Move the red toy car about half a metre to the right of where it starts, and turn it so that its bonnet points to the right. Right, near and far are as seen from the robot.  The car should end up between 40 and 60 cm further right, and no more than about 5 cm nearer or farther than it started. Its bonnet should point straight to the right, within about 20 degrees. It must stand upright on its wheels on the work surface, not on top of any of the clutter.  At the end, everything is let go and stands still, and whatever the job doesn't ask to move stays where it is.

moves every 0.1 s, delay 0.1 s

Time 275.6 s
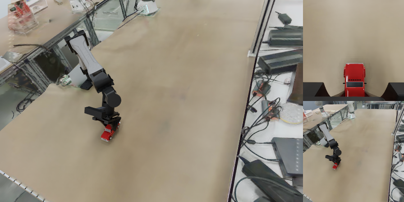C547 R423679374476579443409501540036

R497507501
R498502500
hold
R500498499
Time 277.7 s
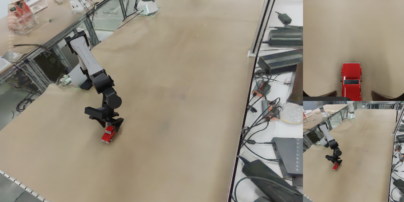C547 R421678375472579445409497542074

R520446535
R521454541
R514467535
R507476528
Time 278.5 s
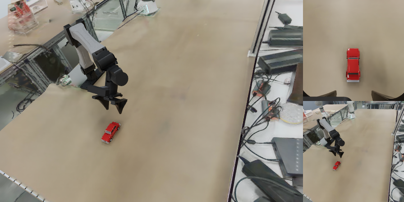C547 R429662389473579445409498541074

R502485501
R503487500
R503491500
R501497501
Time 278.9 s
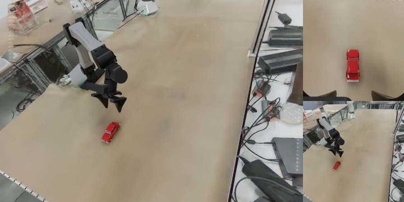C547 R429659389474578444409500542074

hold
R499503501
R499503501
R500503500
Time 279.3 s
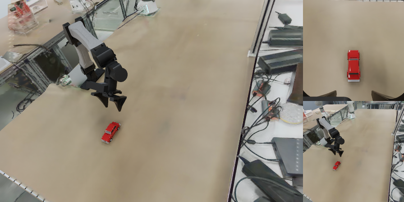C547 R430658389474578443409500542074

R500503500
R500503500
R500502500
R500502500
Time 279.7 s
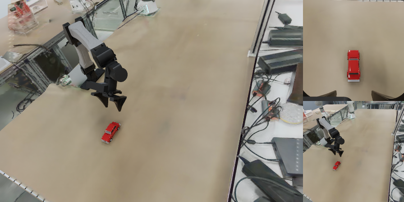C547 R430658389474578443409500542074

R500502500
R500502500
R500502500
R500502500
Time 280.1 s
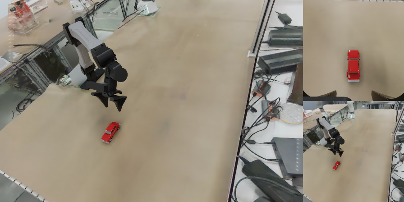C547 R430658389474578443409500542074

R500502500
R500502500
R500502500
R500502500
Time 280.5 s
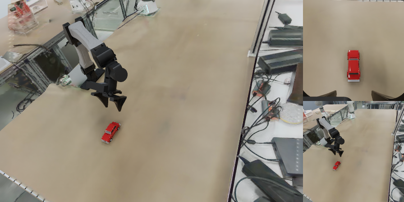C547 R430658389474578443409500542074

R500502500
R500502500
R500502500
R500502500
done
